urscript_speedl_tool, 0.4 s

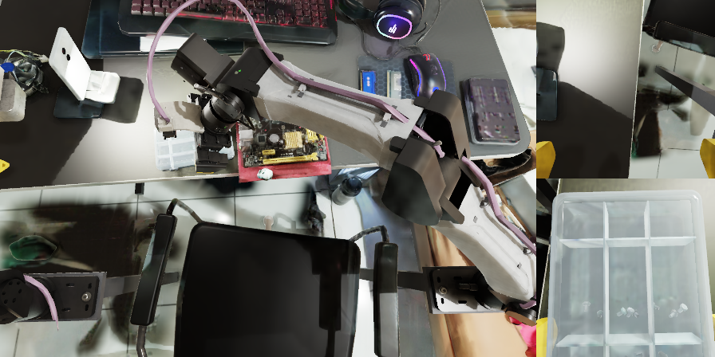R -139 535 236, -54 84 -9, -18 -2 98, 94. L -366 359 173, 18 98 2, 17 -1 -99, 94. Camera 559, 1 96 28, 100 -1 0

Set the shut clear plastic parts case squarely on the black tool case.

speedl(in_tool([-0.002, 0.000, 0.001, 0.00, 0.00, 0.00]), a=5) # right
rq_move(0) # right
speedl(in_tool([0.000, 0.000, 0.000, 0.00, 0.00, 0.00]), a=5) # left
rq_move(0) # left
